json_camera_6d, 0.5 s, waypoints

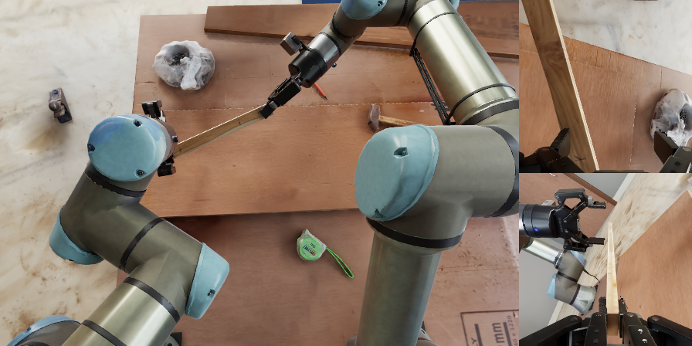R 14 -148 636, -70 72 1, -22 -22 95, 12. L -211 -81 594, -20 -18 96, -14 -97 -21, 87. Camera 824, 2 -26 -97
{"right": {"position": [0.014, -0.148, 0.636], "rotation": [-0.682, -0.663, -0.309, -0.216, -0.221, 0.951], "gripper": 0.012}, "left": {"position": [-0.211, -0.081, 0.594], "rotation": [-0.969, 0.178, -0.171, -0.141, -0.967, -0.212], "gripper": 0.087}}

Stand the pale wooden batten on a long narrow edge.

{"right": {"position": [0.087, -0.139, 0.669], "rotation": [-0.700, -0.541, -0.466, -0.212, -0.465, 0.859], "gripper": 0.000}, "left": {"position": [-0.396, -0.142, 0.678], "rotation": [-0.916, -0.356, -0.183, 0.364, -0.931, -0.013], "gripper": 0.088}}
